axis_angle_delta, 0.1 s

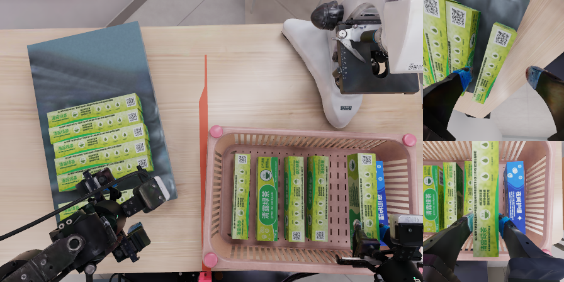R 199 -307 143, 54 -3 -84, -6 -100 0, 27. L 250 146 142, 12 2 -99, -87 -47 -12, 79. Camera 292 -18 714, 13 -1 -99, -3 -100 0

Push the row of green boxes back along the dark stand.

right position: 0.1 -0.2 0.4; rotation: -0.60 -0.76 -0.24 0.6; gripper: 0.0
left position: -1.1 0.5 -0.1; rotation: -0.22 -0.44 0.87 9.2; gripper: 8.0
